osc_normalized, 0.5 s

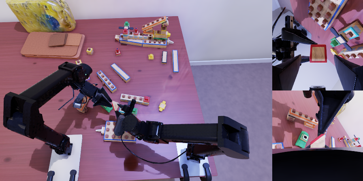R 171 54 144, 69 61 -39, 68 -36 64, 31. L 191 92 159, -31 -79 -53, 71 17 -68, 59. Camera -110 -43 851, 47 2 -88, 4 -100 0

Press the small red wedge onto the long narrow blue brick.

[0.000, 0.000, 0.000, 0.000, 0.000, 0.000, 1.00, -0.031, -0.077, -0.059, 0.000, 0.000, 0.000, -0.35]
